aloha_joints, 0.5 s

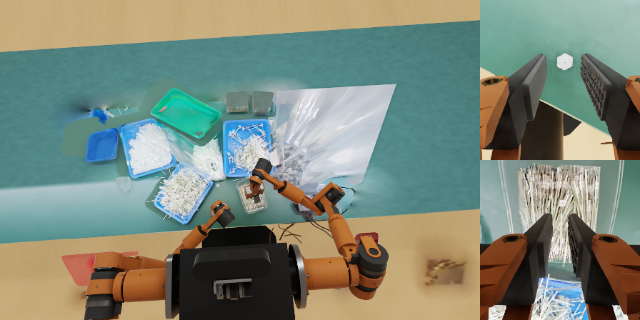R joints 141 -88 -142 -87 43 115 -135, 327 -90 101, 1 -1 -100, -26 96 -1, 15. L joints -80 -109 150 -101 19 112 -86, 250 75 31, -1 1 -100, 55 -84 -1, 32. Camera 76 -26 1447, 31 -1 -95, -6 -100 -1
[-1.399, -1.898, 2.612, -1.770, 0.337, 1.955, -1.497, 0.44, 2.465, -1.539, -2.487, -1.514, 0.758, 2.008, -2.355, 0.20]

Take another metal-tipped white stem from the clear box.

[-1.399, -1.898, 2.612, -1.770, 0.337, 1.955, -1.497, 0.46, 2.412, -1.532, -2.518, -1.469, 0.710, 1.924, -2.377, 0.23]
